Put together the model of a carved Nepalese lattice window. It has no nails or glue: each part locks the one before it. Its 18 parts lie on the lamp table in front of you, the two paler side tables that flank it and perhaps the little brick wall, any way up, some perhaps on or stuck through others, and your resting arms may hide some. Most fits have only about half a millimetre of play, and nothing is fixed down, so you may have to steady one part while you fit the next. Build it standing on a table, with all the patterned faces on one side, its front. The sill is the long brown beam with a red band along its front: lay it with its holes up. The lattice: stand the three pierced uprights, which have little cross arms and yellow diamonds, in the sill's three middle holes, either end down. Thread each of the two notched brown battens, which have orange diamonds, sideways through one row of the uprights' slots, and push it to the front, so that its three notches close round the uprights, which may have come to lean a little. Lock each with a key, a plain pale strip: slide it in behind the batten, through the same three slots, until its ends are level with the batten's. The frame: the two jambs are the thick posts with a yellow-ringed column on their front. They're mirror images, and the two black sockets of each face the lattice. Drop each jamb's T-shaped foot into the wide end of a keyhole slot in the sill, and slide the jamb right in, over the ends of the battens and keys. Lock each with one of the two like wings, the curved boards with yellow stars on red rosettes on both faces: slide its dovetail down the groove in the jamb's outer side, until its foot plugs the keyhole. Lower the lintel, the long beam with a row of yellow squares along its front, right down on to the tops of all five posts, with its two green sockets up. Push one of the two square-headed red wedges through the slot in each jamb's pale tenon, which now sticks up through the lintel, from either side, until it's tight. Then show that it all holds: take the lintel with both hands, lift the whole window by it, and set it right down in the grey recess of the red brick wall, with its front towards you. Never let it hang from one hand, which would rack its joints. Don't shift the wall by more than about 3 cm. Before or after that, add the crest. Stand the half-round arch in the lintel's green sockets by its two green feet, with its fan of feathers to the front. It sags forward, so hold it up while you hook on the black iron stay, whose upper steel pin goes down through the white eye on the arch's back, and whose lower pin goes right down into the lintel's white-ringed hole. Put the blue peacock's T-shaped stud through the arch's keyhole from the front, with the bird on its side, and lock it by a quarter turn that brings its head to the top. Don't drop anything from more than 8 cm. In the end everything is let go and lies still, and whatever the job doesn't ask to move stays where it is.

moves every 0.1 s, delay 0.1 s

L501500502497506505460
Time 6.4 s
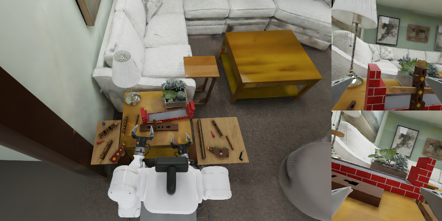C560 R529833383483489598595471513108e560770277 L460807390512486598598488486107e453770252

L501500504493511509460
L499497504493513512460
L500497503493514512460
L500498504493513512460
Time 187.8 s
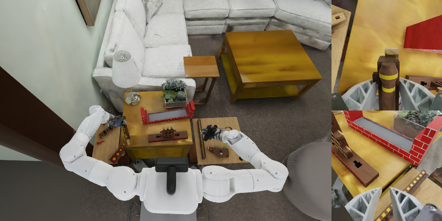C560 R569811380445568548566500575019e626712283 L423804391535591521587460529024e393706302

L524484512502488493490
L520487509501492494490
R499486500503498498517 L517489507501493495490
R497471501505496495517 L519488509502490494490
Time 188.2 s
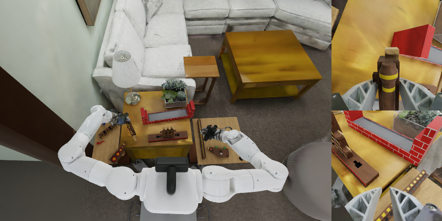C560 R569810380445568548565499576023e626711283 L431799395539588528578452540024e393704301

R498463502506495494509 L524487508502491493490
R495462502506494494500 L523488507501491493490
R493464501506494493500 L523489507502490493490
R490463502506494494500 L524489506502490493490
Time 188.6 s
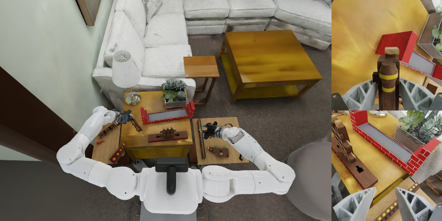C560 R567797380447569549559488580035e627704280 L439795399543583537566444549024e392704300

R486466503507494493500 L525491504501491493490
R483468504507494493500 L524491504501491493490
R479468503507493493500 L524492503501490493490
R477470504508493493500 L524492503501490493490
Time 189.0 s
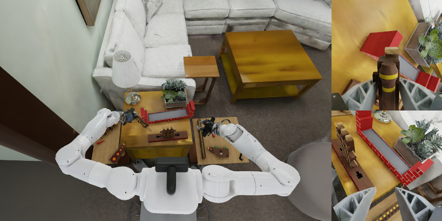C560 R561784382450570551550475583035e628700278 L448791401544578545552437557024e392704298

R472473504508492493500 L525492502502491493490e499508495
R471475504507492493500 L525492502502491493490e499510495
R466477505507492494500 L526495500501490492490
R464479505508492494500 L526496500501490492490
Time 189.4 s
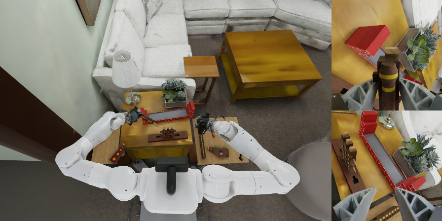C560 R552774383453571553538462584035e627701280 L457787404544572554537431562024e391706297

R462481504508492494500 L526496500501491493490
R461484505508492493500 L528496499501491493490
R459485505508491493500 L529496498501491492490
R459487504507491495500 L528499496500491492490
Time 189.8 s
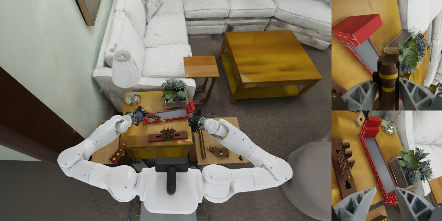C560 R539768386457570556525449582035e626708288 L467784405541566563520426564024e392711297

R459491504507491494500 L529501495500490492490
R459493504508490492500 L532500495501489491490
R462493502507491494500 L528501494501492492490
R463495503508491494500 L530501494501491491490
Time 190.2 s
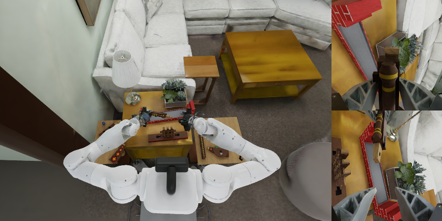C560 R526765388458569559509439579035e621715299 L477783405538560570502424564024e394721297

R464499504509490492500 L530500496501488491490
R471500502506492494500 L528501494500492493490
R479500502505494495500 L524502494500494494490
R484502502505495495500 L520500496501493494490e517533496
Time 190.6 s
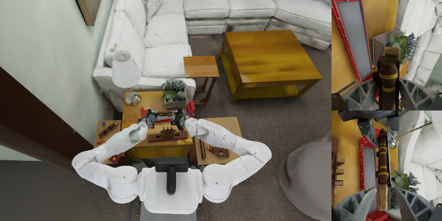C560 R515765390458567561494431572035e615718309 L486783404533555576485423562024e399732298

R485503501505495496500 L521500495501494494490e518535493
R488503501504496496500 L516503494499495495490
R491503500503496497500 L513502495500496496490
R494501500502497498500e496506503 L508499498501498497490e511518493
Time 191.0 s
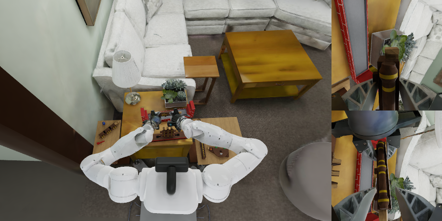C560 R510766390459566563486427567035e612719313 L492784403529553580475424560024e405742297

R496504500502498497500e496506502 L505500498e509516491
R494507499502497497500 L501501498
R494508498502496496500
R496505500503496496500
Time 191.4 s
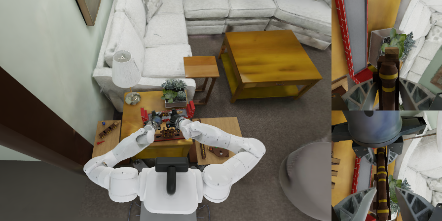C560 R509767391459565564480426564035e611720314 L494783403529552580473424559024e408747295

R495504500504496496500 Le508512492
R496505500503496496500 Le510515490
R496504500501498498500 L501501498
R498502501 L501501499
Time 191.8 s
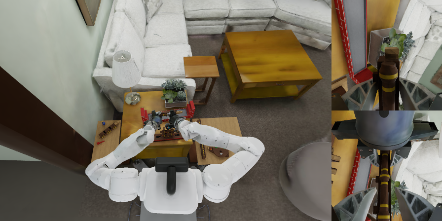C560 R507768391459565564473424559035e610719315 L494783403529552580473424559024e410750293

R499501499
hold
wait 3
R497508505500498500500
R495513509501497501500
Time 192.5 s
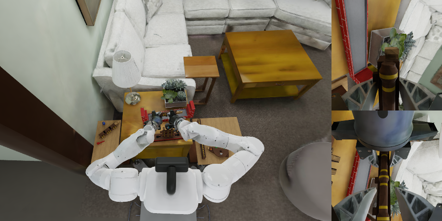C560 R507769391459564564472424559035e610720316 L494783403530552580473424559024e410750292

R497513508
R496511505
R494508505
R494508504499499500500
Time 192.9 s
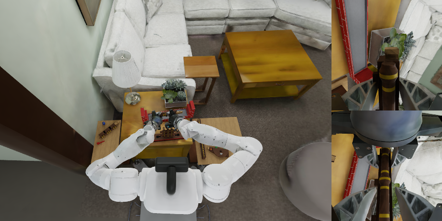C560 R506773395458564564472423558035e609721316 L494783403530552580473424559024e410750292

R496506502
R497505502
R496505502
R496505503
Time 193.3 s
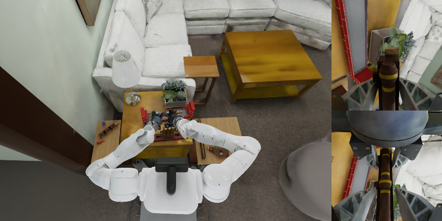C560 R504775396457564564472424558035e608722317 L494783403530552580473424559024e410750292

R496504503
R496505503
R496504501
R498502500500499500465
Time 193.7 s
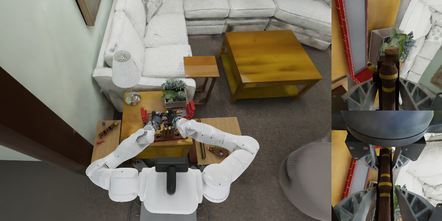C560 R504776397457564564472424558035e607723318 L494783403530552580473424559024e410750292

R498501499500499500465
R500501500500500500478
R500501500500500500478
R500501500500500500478
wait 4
L501500500500500500514
L501500500500500500512
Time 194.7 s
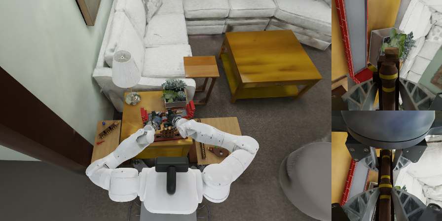C560 R503776397457564564471423558024e606723318 L494783403530552580473424559024e410750292

L500500500500500500509
hold
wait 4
L497496493
L495491486
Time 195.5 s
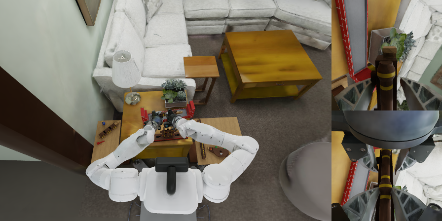C560 R503777397457564563471424558024e606723318 L494783403530552580473424559034e410750292

L490485479501502502500
L486481475502504504500e483488477
L490489484501503503500e492497481
L491497498503506506500
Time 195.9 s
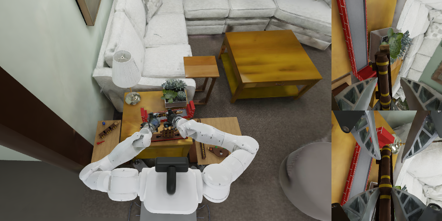C560 R503776397457564563471424558024e606723318 L490777395531551580477422558034e404745287

L489498507505510510500
L483497512507511512500
L483496514507512513500
R490495505502496494490 L482497513507512513500
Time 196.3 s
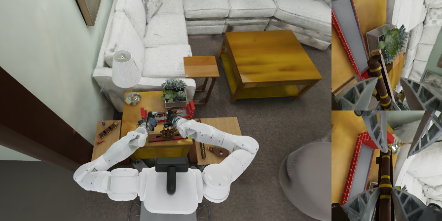C560 R503776397457564563471424558024e606723319 L487775397537549579497416554034e399739285

R481491509504492488490 L482498512507512513500
R476487512507490486490 L482500510507511512500
R476487511507490485490 L482500509507511512500
R478491507506491485490 L483503507507512512500
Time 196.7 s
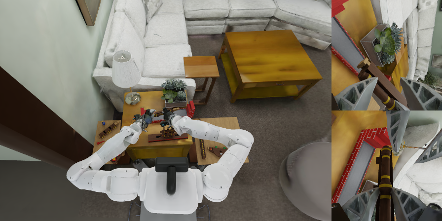C560 R497775400462568562453428550024e599719327 L481774401543547577521412543034e395731286

R478492506507491486490 L483504507507512512500
R481497502506490485490 L483505505506511513500
R483501500506490485490 L483505505507511513500
R484503498506491485490 L484505504507512512500
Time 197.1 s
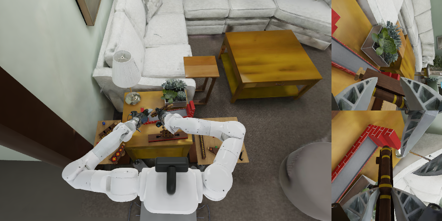C560 R490774401469571563432437537024e589713336 L476775403549547573543414527034e393726285

R485507495506491485490 L483508503506512512500
R486509492506490485490 L483508502507512512500
R488513490506490485490 L483509500507512512500
R490516487506491485490 L483511499506512512500
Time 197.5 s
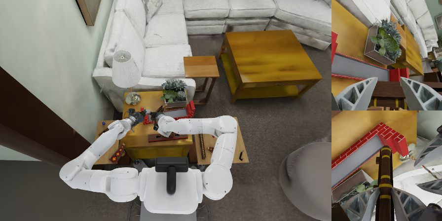C560 R486778399476572565416451523024e579708341 L470777403554549569561421508034e391723285

R492519484505491485490 L483511498506511511500
R493522481505490485490e476501505 L483511498507511511500
R494524480505490485490e475503504 L483513496507512512500
R496529477504491486490 L484513495506511511500
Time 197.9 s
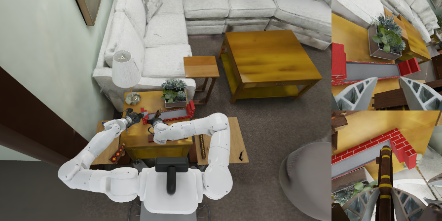C560 R483785393483572568405470508024e570707343 L464781402558551564573433487034e391721285

R497530476505491487490 L485513495505510510500
R498522482503494491490 L489510497503507507500
R498522481502495491490 L489510496503507507500
R500525480504494490490e470500500 L489511494505509508500
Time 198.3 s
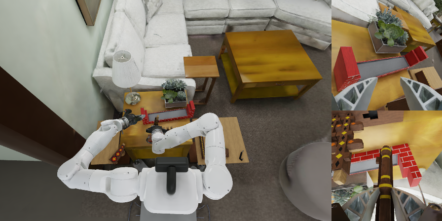C560 R483795385488570570401486497024e560708344 L460786400560554559578444472034e390720285

R500527478503493490490e469499500 L489512495504507507500
R499526485503494492490 L488514493505508509500
R501529490502497495490 L486517491506511511500
R503533492500499497490 L484520489506512512500
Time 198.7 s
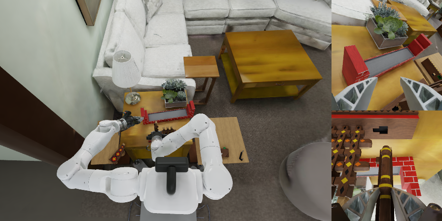C560 R483806378491568572401499489024e551710344 L456791397560557556580458457034e390719285

R503531496e488514496 L483520488507512512500
R503521499e491507497 L484521486506512511500
R502511499 L484523485506512511500
R500505500 L485523485506511511500
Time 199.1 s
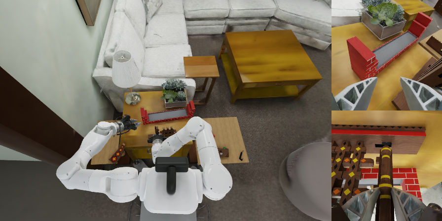C560 R484815377492569572401500488024e547714343 L449798392560562551576477439034e390718285

R501503500 L487521486504509509500
L489518487503508507500
L491514490503506506500
L493512491502504505500
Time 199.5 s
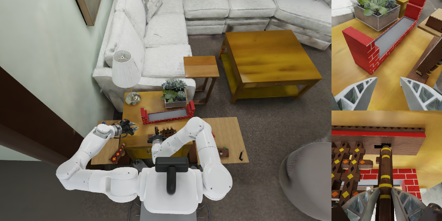C560 R484816377492569572401500488024e546715343 L445805388559565548569491428034e390718284

Re495495500 L495510493501504504500
Re494495500 L496509494501503503500e501504497
R499498501 L496507496501502502500
R500499501 L498506495501502502500
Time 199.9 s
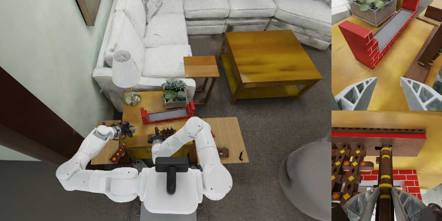C560 R484816376492569572401500488024e545714343 L443809386558567547565497424034e390718283

L498506496
L497505496501502502500
L496506496501503502500
L497505497
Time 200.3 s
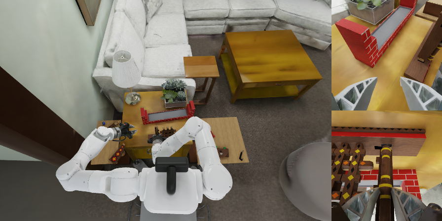C560 R484816377492569572401500488024e545714343 L442810384557568546563500422034e390718283

L499503498
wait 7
R501501500
R502501501498499500490
R502502501
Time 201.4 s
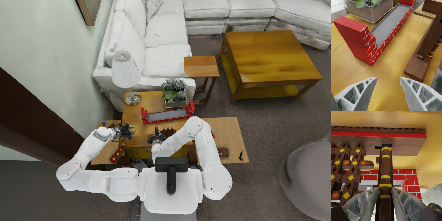C560 R484817377491569572401500488024e545714343 L442811384557568545562500422034e390719283

R502502502
R500503500
R500503500
R499504500
